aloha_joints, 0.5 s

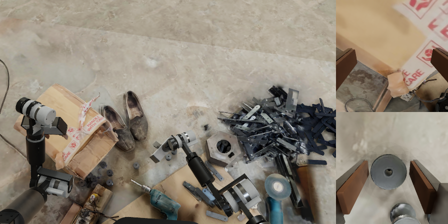R joints 148 -113 -119 -19 21 64 -22, 555 42 26, 18 24 -95, 79 -61 0, 41. L joints -127 -90 101 -111 -13 146 -21, 491 470 335, 2 -2 -100, 2 -100 2, 74. Camera 79 -25 1445, 45 2 -89, 7 -100 1
[-2.222, -1.570, 1.767, -1.941, -0.236, 2.544, -0.372, 1.00, 2.585, -1.977, -2.084, -0.338, 0.358, 1.110, -0.389, 0.55]

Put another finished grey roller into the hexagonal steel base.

[-2.222, -1.570, 1.767, -1.941, -0.236, 2.544, -0.372, 1.00, 2.587, -1.979, -2.084, -0.330, 0.358, 1.106, -0.389, 0.29]
